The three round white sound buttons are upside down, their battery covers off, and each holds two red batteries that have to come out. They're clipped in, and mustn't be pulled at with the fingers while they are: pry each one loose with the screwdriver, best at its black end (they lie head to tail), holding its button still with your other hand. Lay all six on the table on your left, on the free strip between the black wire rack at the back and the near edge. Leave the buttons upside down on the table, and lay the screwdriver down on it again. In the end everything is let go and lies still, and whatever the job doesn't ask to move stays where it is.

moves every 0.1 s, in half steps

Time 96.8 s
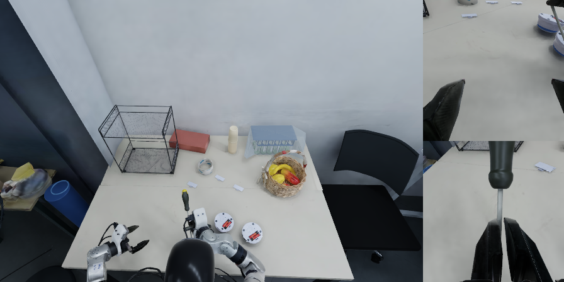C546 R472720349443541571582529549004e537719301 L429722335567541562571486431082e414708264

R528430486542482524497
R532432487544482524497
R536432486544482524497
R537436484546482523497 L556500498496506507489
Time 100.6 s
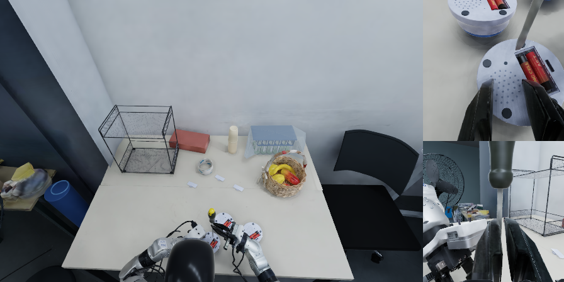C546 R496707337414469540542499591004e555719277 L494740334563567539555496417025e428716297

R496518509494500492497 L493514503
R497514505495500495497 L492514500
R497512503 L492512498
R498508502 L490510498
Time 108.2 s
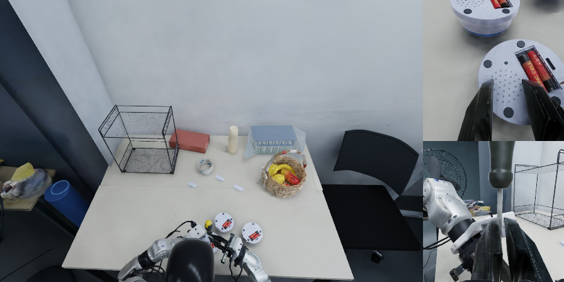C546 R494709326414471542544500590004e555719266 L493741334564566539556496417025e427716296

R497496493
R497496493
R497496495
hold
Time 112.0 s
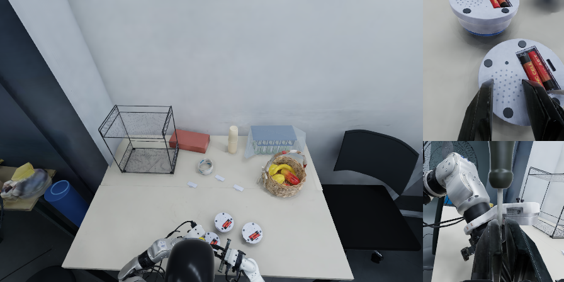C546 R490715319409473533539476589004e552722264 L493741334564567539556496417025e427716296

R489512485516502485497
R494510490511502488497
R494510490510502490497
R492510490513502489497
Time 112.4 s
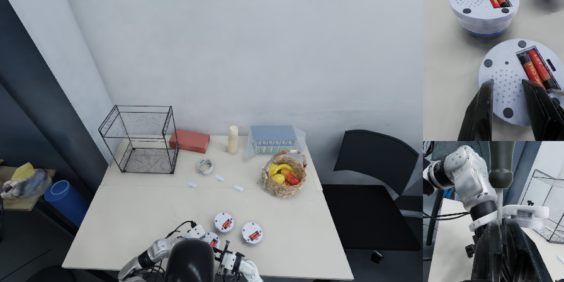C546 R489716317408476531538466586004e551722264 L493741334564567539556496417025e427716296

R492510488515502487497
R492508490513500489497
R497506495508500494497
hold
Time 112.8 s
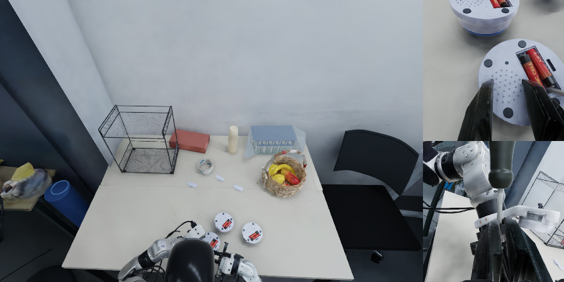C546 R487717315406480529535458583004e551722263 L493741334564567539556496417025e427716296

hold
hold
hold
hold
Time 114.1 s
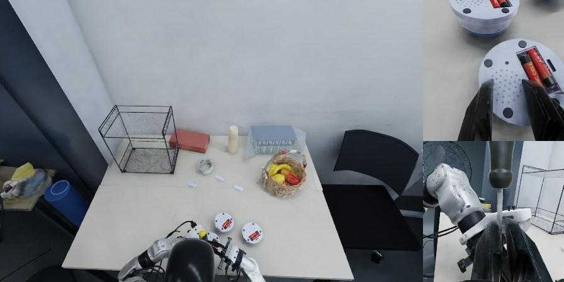C546 R492710323412472539543490590004e553720265 L493741334564567539556496417025e427716296

R540424558492508517497 L499494496
R555444580501510513497 L499490494
R566470595502512511497 L501488496
R575492610502514511497 L505486495
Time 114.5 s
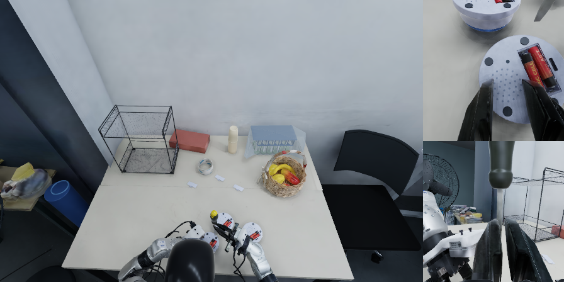C546 R500702337417465544549494587004e555719274 L492741334561569539557496418025e427716296

R579500610502516509497 L509482496
R574502599502514509497 L511468496501504494500
R566504587503514507497 L513456499502504492500
R549506563501510506497 L525456499505488495500
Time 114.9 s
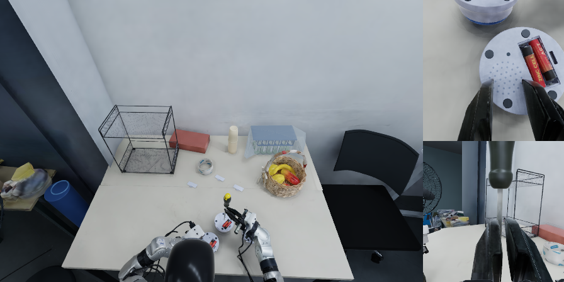C546 R511704353422462549555496583004e552720285 L490740333558572538558497418025e429716297

R537502543503508505497 L537458498509474498500
R522496521 L547466492508468500492e552518524
R512490509 L538476494507464504492e543506526
R505486503 L541484489505460503492
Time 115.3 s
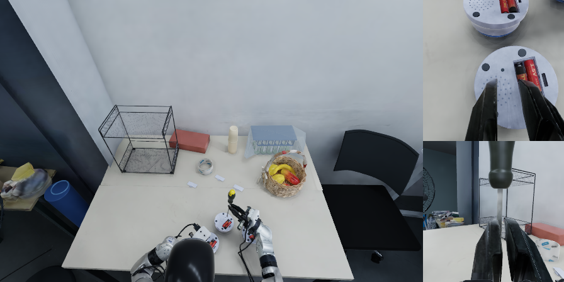C546 R514705357424461552557497582004e551719288 L495737333544572553572506431017e437719301

R503484503 L545488484502460500500
R503486503 L531486491500472498500
R503486503 L517488498499486496500e513494513
R504488501 L510486500499496494500e499488514
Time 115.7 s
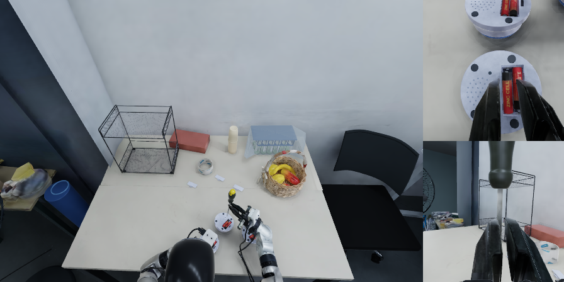C546 R514704357424460551557496582004e551719288 L498737332533572560581511443014e444721302

R502492500 L515486499500498492500
R502496500 L517484496498500489500
L517482498500500490500
L513486499500500492500
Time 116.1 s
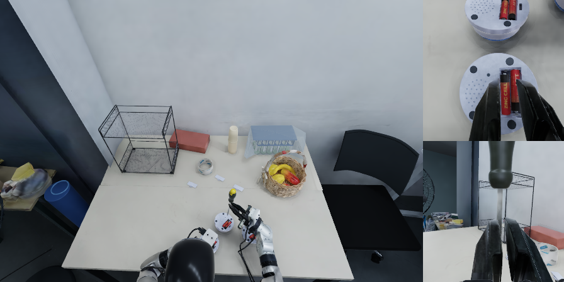C546 R514704357424460551557496582004e551719288 L499736331534572561582509443014e443721302

L506492499
L504496499
L504498501
hold
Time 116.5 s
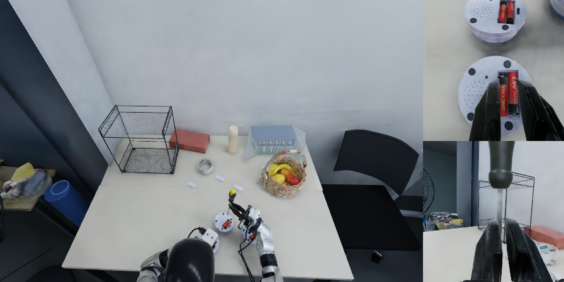C546 R514704357424460551557496582004e551719288 L500735331536571560582507443014e444721303

hold
hold
hold
L497506503499502485500
L496510507498504473500
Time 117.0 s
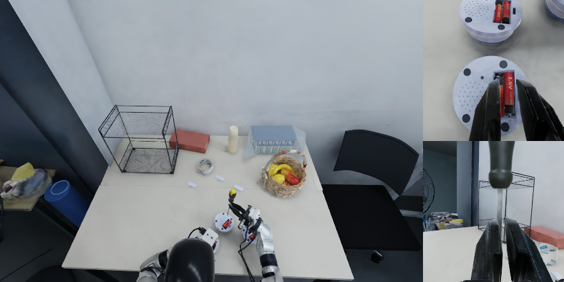C546 R514704357424460551557496582004e551719288 L501737331540571558581502442014e443721302

L491510512501502478500
L497504514505500489500
L498508508504500511500
L495514503504498528500
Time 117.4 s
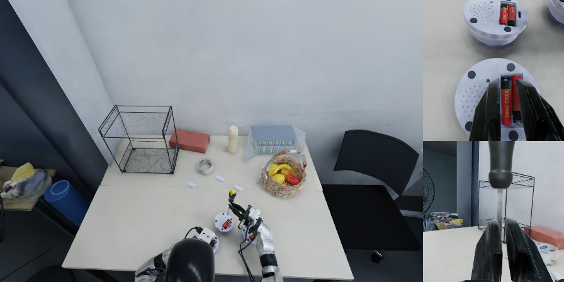C546 R514704357424460551557496582004e551719288 L500737333542568560582500442014e440722298

L498516498501500525500
L501516494499500514500
L503512497
L504508499
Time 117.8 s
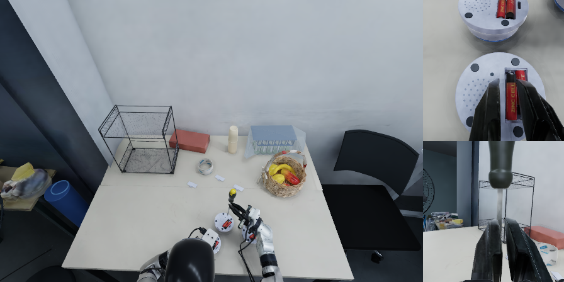C546 R514704357424460551557496582004e551719288 L501739333537571560581506442014e443722300

L504506501
L504506499
L502504498
hold
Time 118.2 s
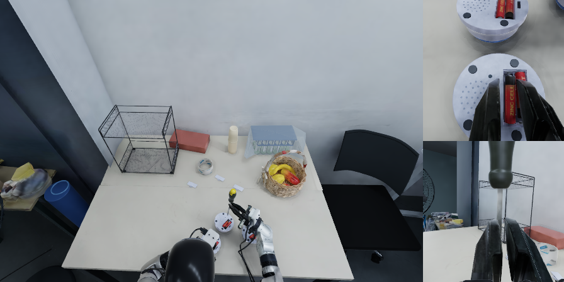C546 R514704357424460551557496582004e551719288 L501740333536571560581507442014e444722300

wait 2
L502502498
L503502497
L502502498
hold
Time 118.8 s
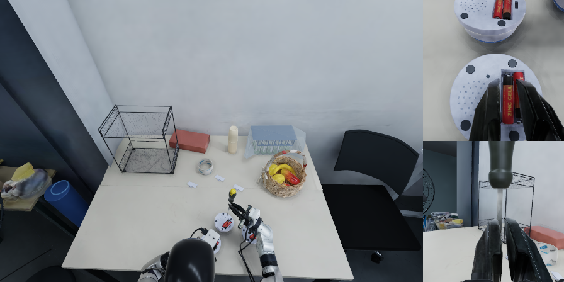C546 R514704357424460551557496582004e551719288 L502740332537571560581507442014e444722300

L500502500500500500495
L498502498498500500495
L498502498498500500495
L498502498498500500495
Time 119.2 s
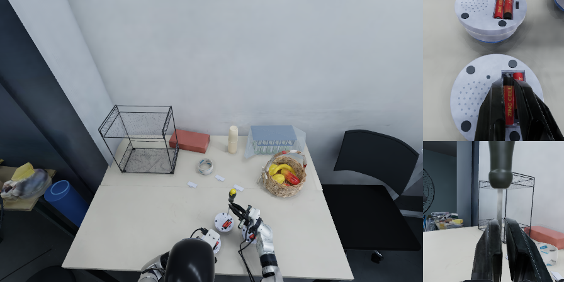C546 R514704357424460551557496582004e551719288 L502740333537571560581507442009e444722300

L500500498500500500495
L500500500500500500495
L500500500500500500508
L500500498
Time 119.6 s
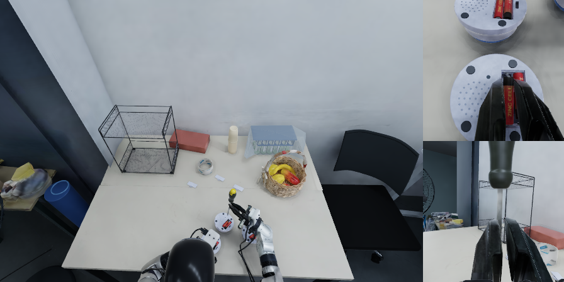C546 R514704357424460551557496582004e551719288 L502740333537571560581507442009e444722300

hold
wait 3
L500488500
L498474500
L462450512505496495500
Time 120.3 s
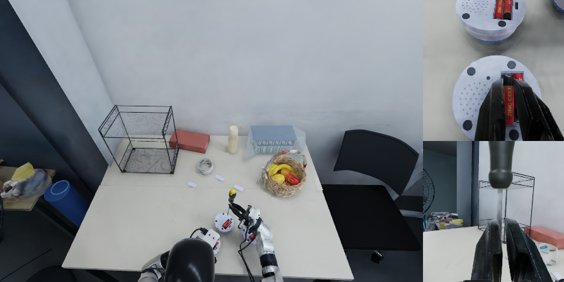C546 R514704357424460551557496582004e551719288 L501738332536571560581507442009e442721300

L427434524510490490500
L385448537516484485500e384460467
L370468540519486482500e372462422
L360480546515484487500
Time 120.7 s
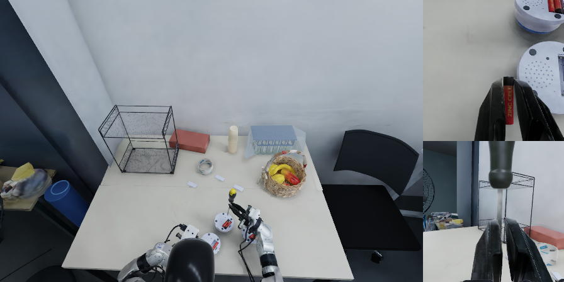C546 R514704357424460551557496582004e551719288 L480734336535567565586504450009e425715293

L360470556512482491500
L355472561507482495500
L348476562505480495500
L345476561505480497500
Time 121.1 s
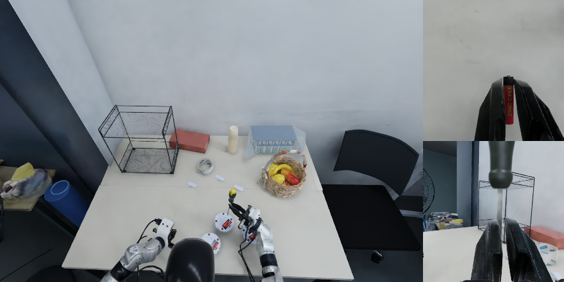C546 R514704357424460551557496582004e551719288 L456734343531567567591500458009e414706280

L338474563506478499500
L336478561502478502500
L335482557500478502500
L339500551488478506500
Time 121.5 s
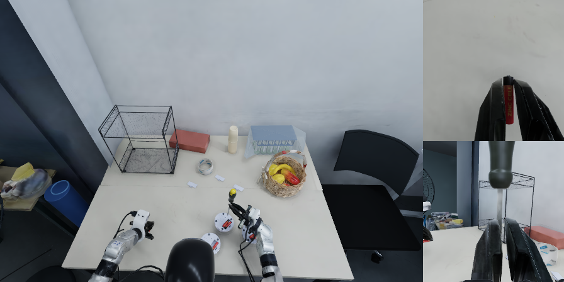C546 R514704357424460551557496582004e551719288 L430733352524569568595498469009e411699278

L346514547482478508500
L367560535475478509500
L383604520473476508500
L421598505482484508500
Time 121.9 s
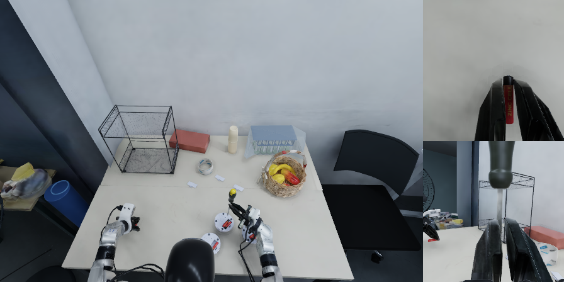C546 R514704357424460551557496582004e551719288 L411744359516577561598496480009e412698288

L448570494488490509500
L470526497498496508500
L481508502
L486508497
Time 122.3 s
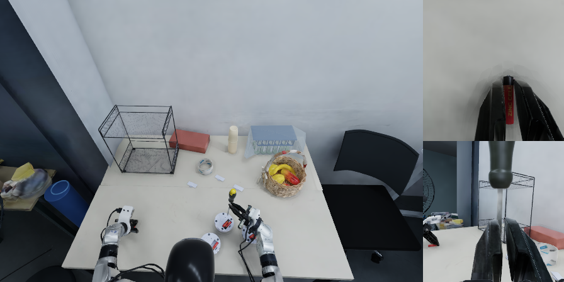C546 R514704357424460551557496582004e551719288 L408749360514578561598498481009e414701290

L487508493
L487508493495496503514
L487506493495496503508
L487502495
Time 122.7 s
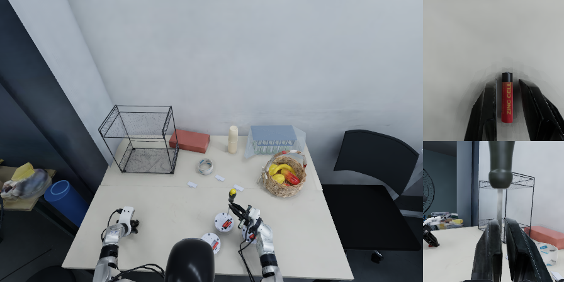C546 R514704357424460551557496582004e551719288 L408750359513579560598498481018e414701290

L486496497
L488496497
L490496500
L494496501
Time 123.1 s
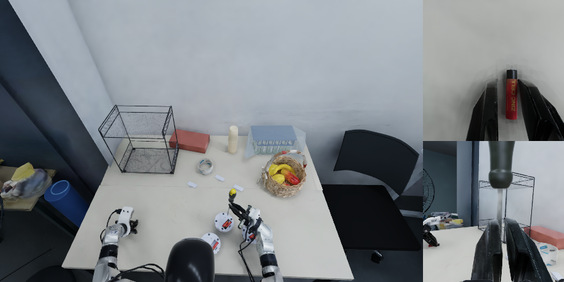C546 R514704357424460551557496582004e551719288 L407750359512580559598499482017e414701290

L496496501
hold
hold
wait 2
L502484502
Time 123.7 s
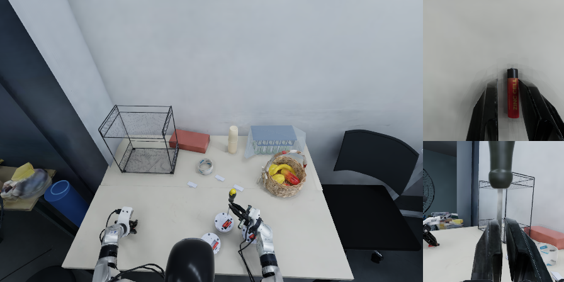C546 R514704357424460551557496582004e551719288 L406750358511580559598499483017e414700290

L502472502
L528434492501508494500
L557402482500514490500
L598406473501520486500
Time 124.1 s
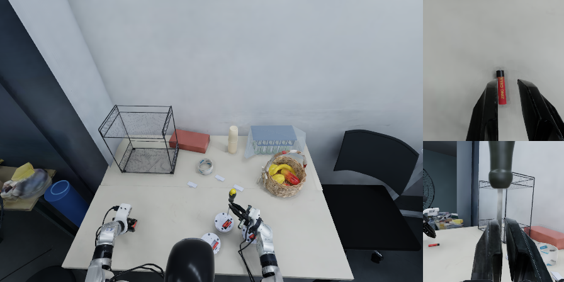C546 R514704357424460551557496582004e551719288 L410738356514580559598499479017e411695287

L623430466500520484500
L644464455500520482500
L650476452502520482500
L655486449502520482500e512556494
